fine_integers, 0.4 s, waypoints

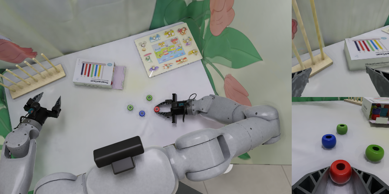R 243 -181 13, 32 85 -41, 93 -36 0, 28. L 415 257 147, 77 -45 -46, -50 -87 0, 78. Camera 25 -47 1195, 24 -8 -97, -31 -95 0
24323,-18085,1285,-18239,-12577,-11848,2760,41460,25651,14724,23924,-6403,14488,7840

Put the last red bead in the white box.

26880,-16671,5230,-18320,-12481,-11863,1712,41458,25654,14715,23926,-6404,14484,7839
